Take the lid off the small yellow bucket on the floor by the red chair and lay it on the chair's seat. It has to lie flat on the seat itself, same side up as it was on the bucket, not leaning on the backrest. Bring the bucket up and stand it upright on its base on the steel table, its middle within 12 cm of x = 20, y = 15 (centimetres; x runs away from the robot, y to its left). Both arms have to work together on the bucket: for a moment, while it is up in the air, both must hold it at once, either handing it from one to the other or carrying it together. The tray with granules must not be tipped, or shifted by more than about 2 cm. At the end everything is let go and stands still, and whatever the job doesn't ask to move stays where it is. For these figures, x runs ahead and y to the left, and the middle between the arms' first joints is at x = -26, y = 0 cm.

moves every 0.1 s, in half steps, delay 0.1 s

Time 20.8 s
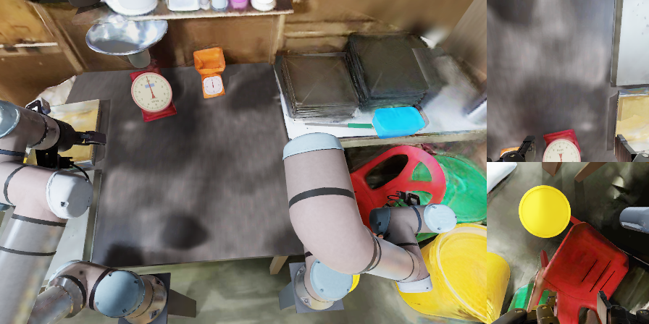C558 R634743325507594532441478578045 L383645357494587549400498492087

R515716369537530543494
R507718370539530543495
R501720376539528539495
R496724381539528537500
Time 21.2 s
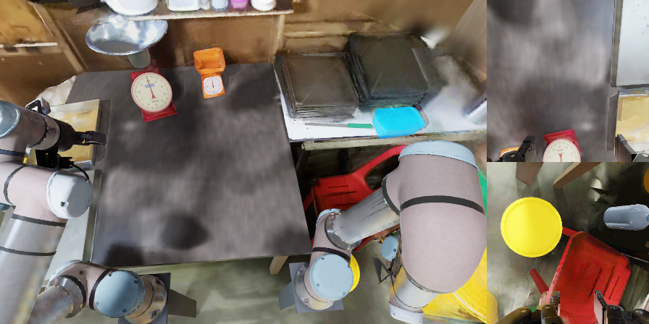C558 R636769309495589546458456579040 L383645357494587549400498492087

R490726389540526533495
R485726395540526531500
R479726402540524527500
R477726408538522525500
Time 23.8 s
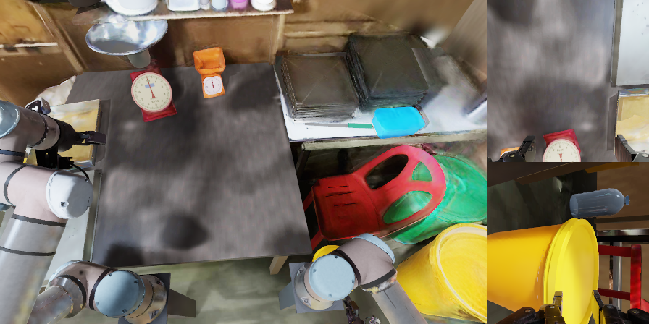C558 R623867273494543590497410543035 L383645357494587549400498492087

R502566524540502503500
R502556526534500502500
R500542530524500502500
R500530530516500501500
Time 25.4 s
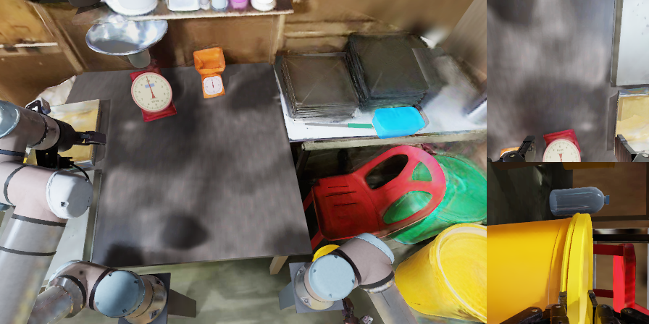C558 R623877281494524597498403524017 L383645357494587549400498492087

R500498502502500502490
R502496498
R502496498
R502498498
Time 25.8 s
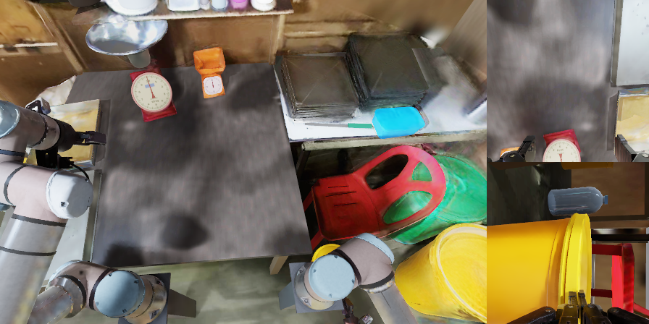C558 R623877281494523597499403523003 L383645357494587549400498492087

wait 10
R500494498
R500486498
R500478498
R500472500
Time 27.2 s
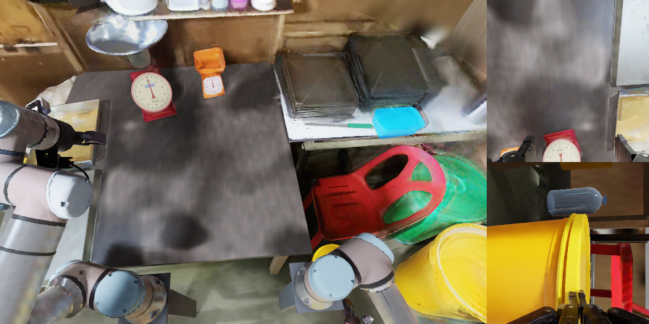C558 R623876281493523597499403523003 L383645357494587549400498492087

R498454500
R498436502
R498422502
R498412504
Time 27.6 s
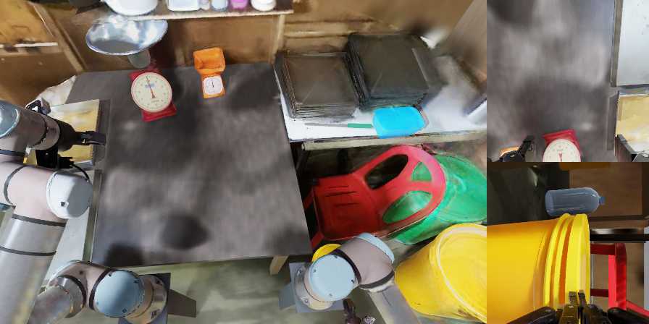C558 R624870280493524597499403524003 L383645357494587549400498492087

R498422504
R498436504
R498458504
R498474504
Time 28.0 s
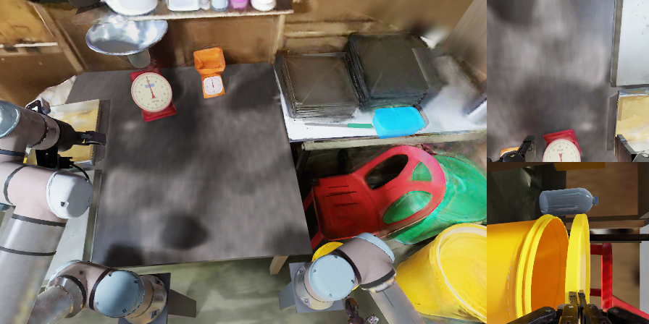C558 R624861281493524597499403524003 L383645357494587549400498492087

R498486502
R498492502
R498496502
hold
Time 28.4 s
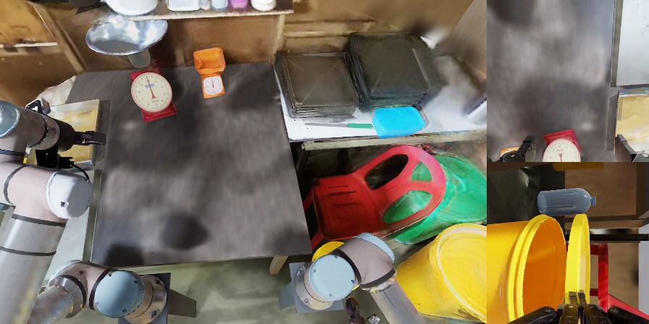C558 R624859281493524597499403524003 L383645357494587549400498492087

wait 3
R502490494
R507482486
R521452461498498498497
R534428440
R548398421498496498497
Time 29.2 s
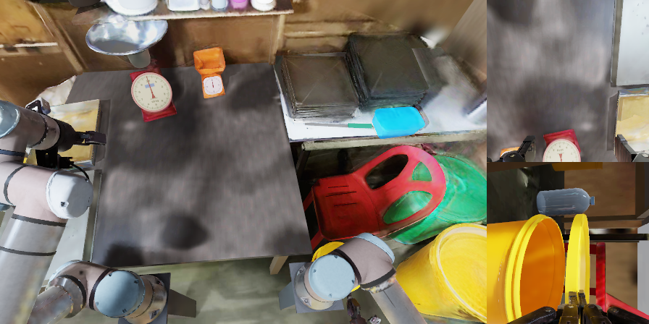C558 R624857279494524597499403524003 L383645357494587549400498492087

R557378410
R557376434498494500497
R555380460
R545398515
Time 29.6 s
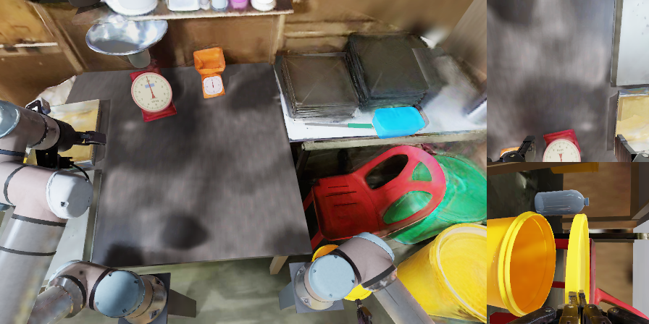C558 R631842268492525597498403525003 L383645357494587549400498492087

R536414561
R524434618
R515452659498500500497
R508464691
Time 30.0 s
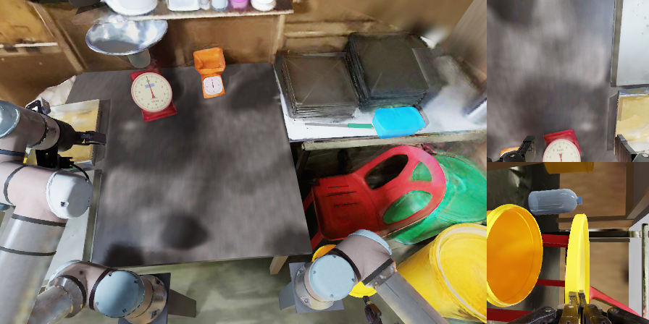C558 R635832277491525596498403525003 L383645357494587549400498492087

R505470709498502500497
R503474717498502500497
R500476721496504500497
R498476724
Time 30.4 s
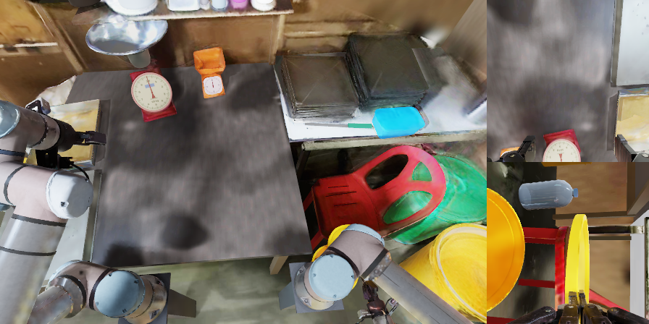C558 R636829302492526596498404526003 L383645357494587549400498492087

R496476726
R494480724498502500497
R494482720496502500497
R492498702492502499497
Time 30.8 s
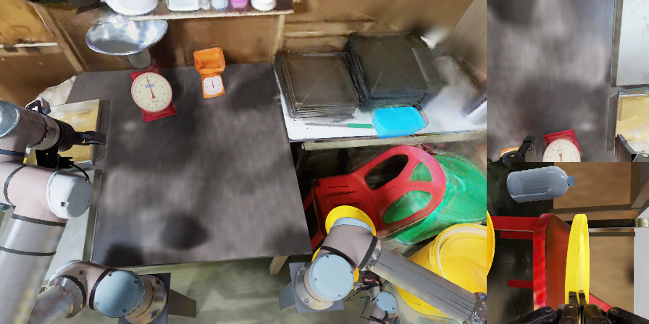C558 R637826329493528596498404528003 L383645357494587549400498492087

R491512686486502499497
R488528662480500499497
R488538643476500498497
R488544609472500498497
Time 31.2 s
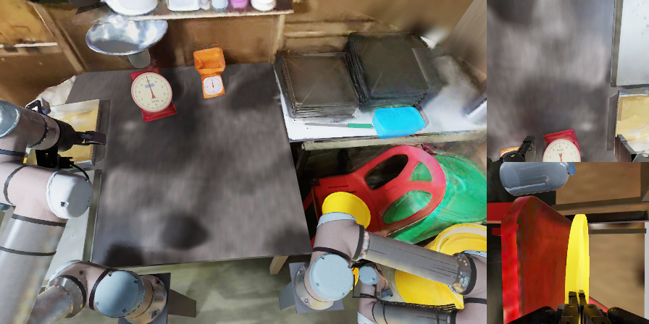C558 R636829350494535593498406535003 L383645357494587549400498492087

R490548580470500496497
R492552550468500496497
R494556530466500498497
R495554516466500498497
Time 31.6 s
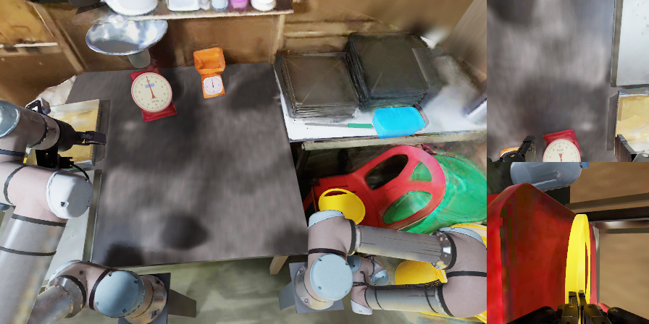C558 R635835359494547588497412547003 L383645357494587549400498492087

R497552508468500498497
R498546504472500498497
R498540502476500498497
R498530502482500499497
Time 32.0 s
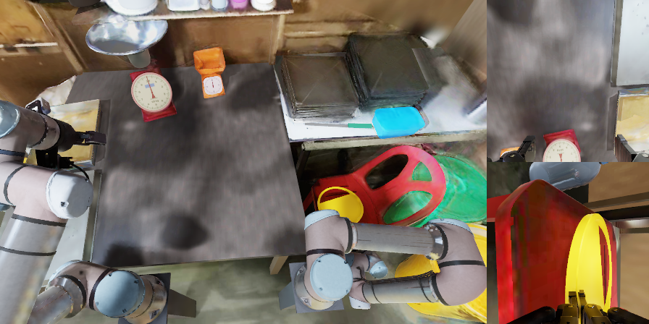C558 R635840360495557582496418557002 L383645357494587549400498492087

R498520502488500499500
R498512502494500500500
R498508502
R498504502
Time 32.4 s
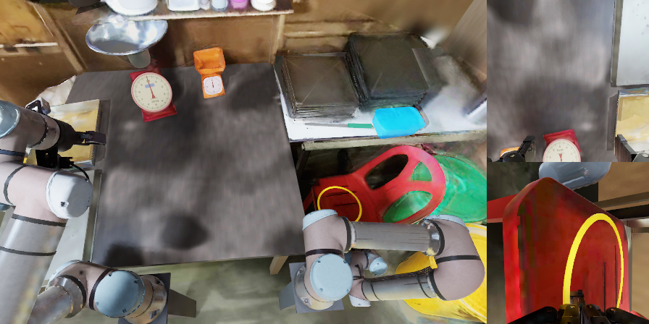C558 R635843360495562579496421561001 L383645357494587549400498492087

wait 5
R499496488
R500490476
R502476444496500500514
R504464416494500500508
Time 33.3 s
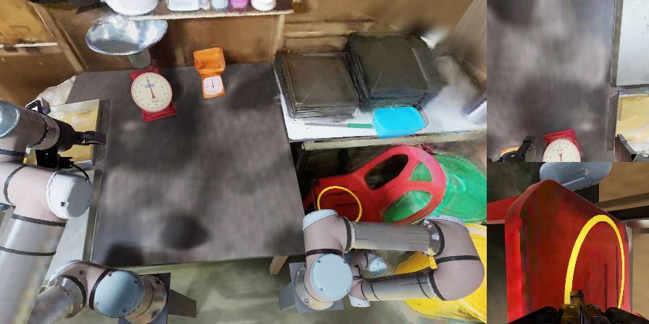C558 R635843358495562578496421562001 L383645357494587549400498492087

R499458376478498498512
R491456343464496497512
R483460316448494494506
R478466300438492494505
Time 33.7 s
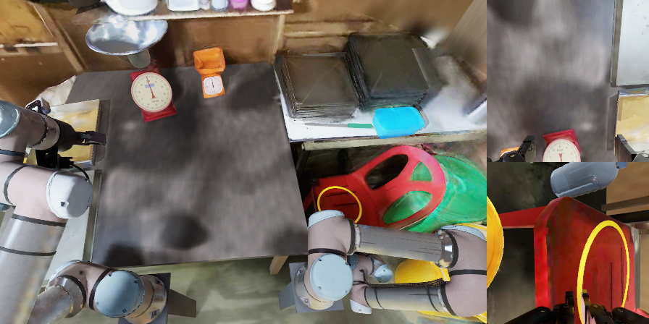C558 R635838343495570571494428569011 L383645357494587549400498492087

R475484292432490493506
R473502288430490493505
R473530290430490493500
R475554294430490491500
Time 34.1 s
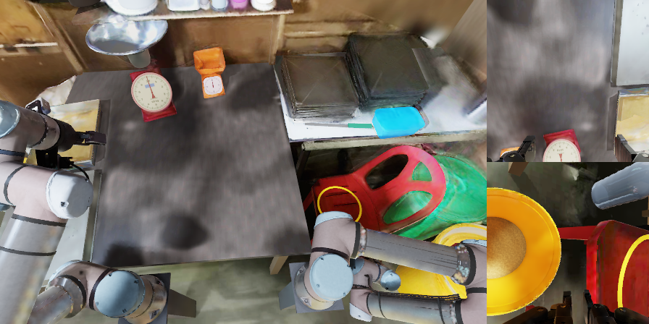C558 R631837318495587549489451586017 L383645357494587549400498492087

R476578300432490491500
R474594306434492491500
R478604332442492492500
R480610356450494492500
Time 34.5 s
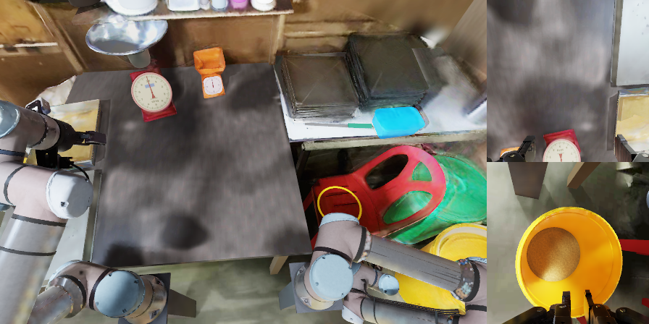C558 R629845297497597526484474595017 L383645357494587549400498492087

R485608395464496495500
R489606427476498496500
R493588455486498499500
R496570476492500499500
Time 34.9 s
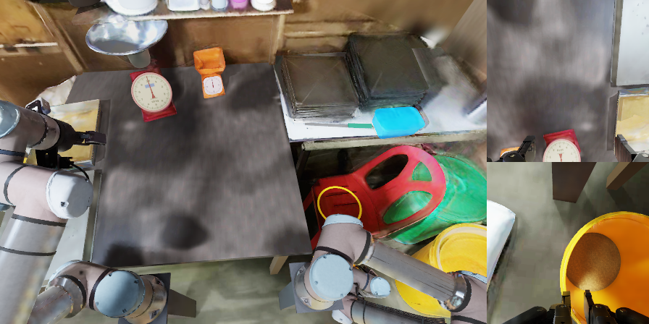C558 R627858283499600509482491598017 L383645357494587549400498492087

R497546486
R498528494
R500514496
R500506498
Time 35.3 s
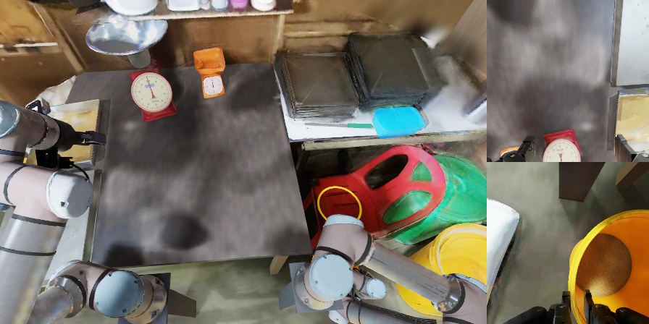C558 R627865281499600507481493598017 L383645357494587549400498492087

hold
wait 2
R506514500500494500500
R510528503500490500500
R518548505500484500500
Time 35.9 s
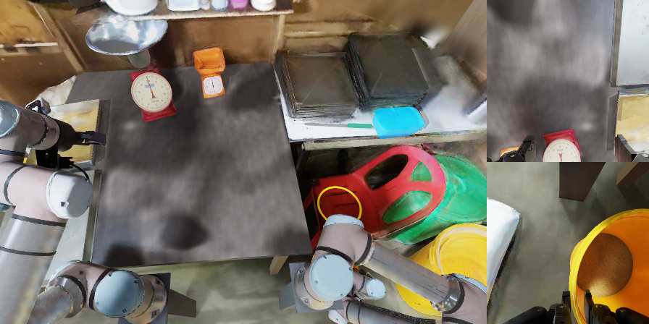C558 R627866281499600507481493598017 L383645357494587549400498492087

R521564510500478500500
R519562509500480500500
R516554507500484500500
R510544505500490500500
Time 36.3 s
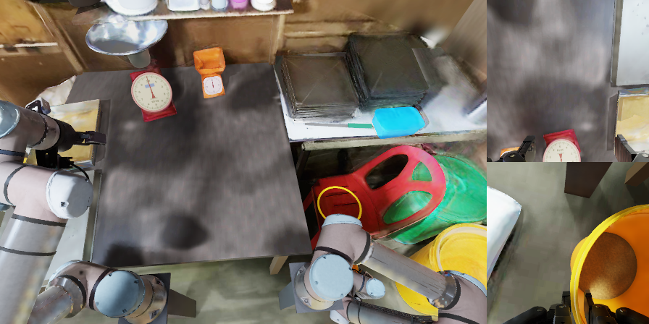C558 R630873282498600506473493596017 L383645357494587549400498492087

R506538504
R502534502
R500532502
R500530502500500500496
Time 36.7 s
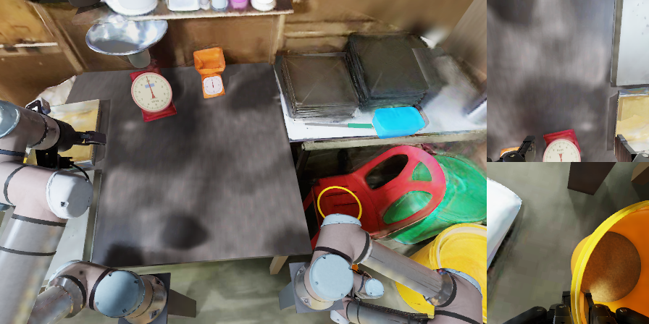C558 R630878282498600506471493595017 L383645357494587549400498492087

R498530504
R498522504
R498516502
R498508502
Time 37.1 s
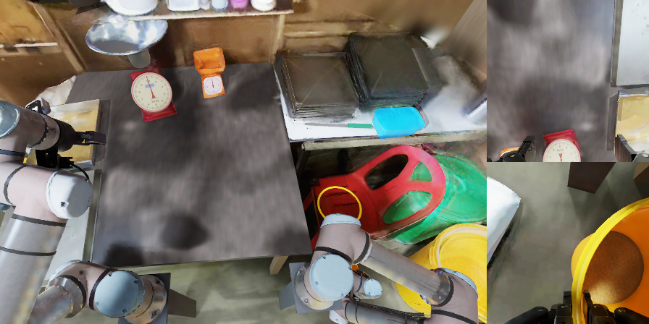C558 R630881282499600506471494595013 L383645357494587549400498492087

R500504500
hold
hold
R500500504502498500492
R498500506502498500492
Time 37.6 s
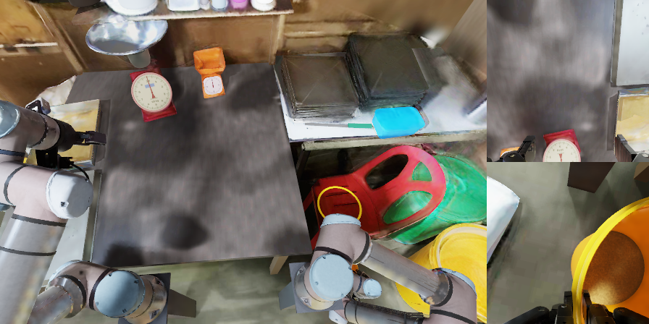C558 R630882282498600506471494595013 L383645357494587549400498492087

R498500506500498500487
R498500506500500500487
R498500504500500500492
R500500502500500500495
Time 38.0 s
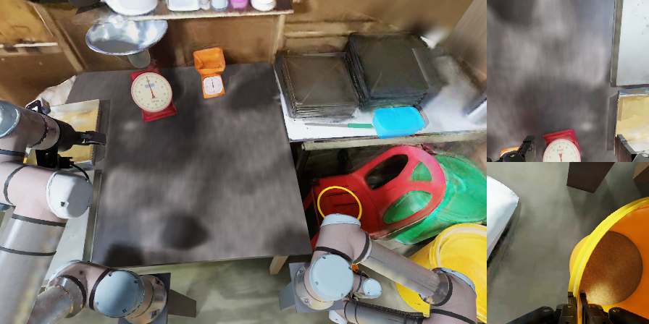C558 R630882283498600507470493595004 L383645357494587549400498492087

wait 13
R500492500
R500484500
R500468500
R502454500
R504438498
